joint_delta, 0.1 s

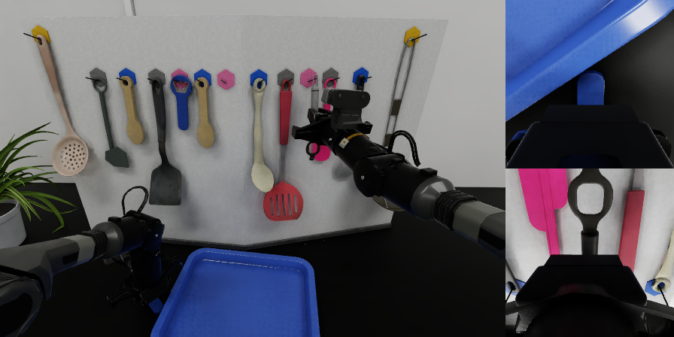R joints 13 105 -92 -2 -17 2, 557 -179 408, 97 17 16, -17 99 1, 16. L joints -16 125 -91 10 58 -66, 429 206 14, 12 12 -98, -70 71 0, 29. Camera 1 -12 549, 90 -4 -43, -5 -100 0

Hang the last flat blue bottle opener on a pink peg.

R500515485503498496484 L501489479497531507471
